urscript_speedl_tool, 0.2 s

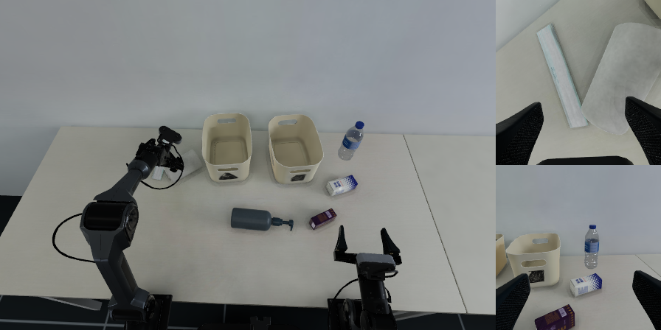R 307 727 264, 8 3 100, 100 -2 -8, 105. L -307 826 584, -11 85 51, 87 34 -37, 80. Camera 952, -1 83 56, 100 1 0

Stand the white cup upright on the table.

speedl(in_tool([0.000, 0.000, 0.000, 0.00, 0.00, 0.00]), a=5) # right
rq_move(1) # right
speedl(in_tool([0.023, 0.014, 0.016, -0.20, -0.16, 0.32]), a=5) # left
rq_move(2) # left
